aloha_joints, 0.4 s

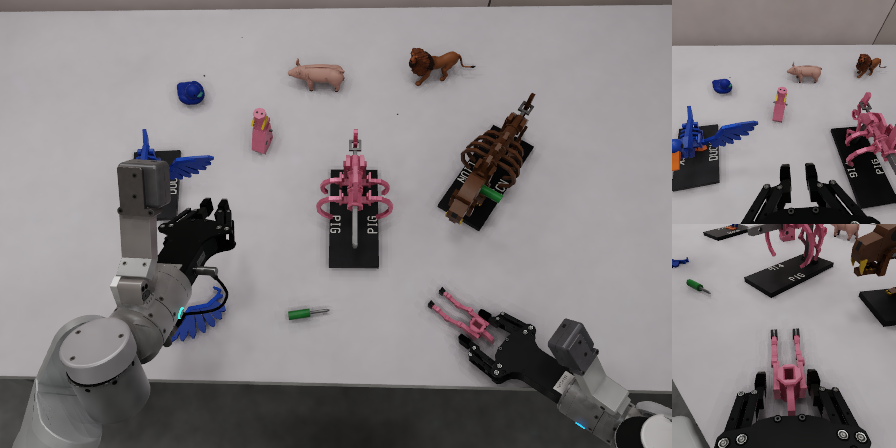R joints 46 70 -108 -102 53 -33 -2, 361 -200 14, 65 70 -30, 73 -68 0, 39. L joints -1 34 12 -128 -67 44 43, 484 141 176, 85 -23 -48, -16 -97 17, 15. Camera 156 -5 848, 41 0 -91, -3 -100 -1
[-0.017, 0.592, 0.209, -2.238, -1.174, 0.770, 0.751, 0.21, 0.810, 1.223, -1.880, -1.775, 0.917, -0.581, -0.043, 0.54]

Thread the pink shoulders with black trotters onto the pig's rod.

[-0.017, 0.592, 0.209, -2.238, -1.174, 0.770, 0.751, 0.20, 0.814, 1.217, -1.878, -1.773, 0.917, -0.577, -0.047, 0.00]
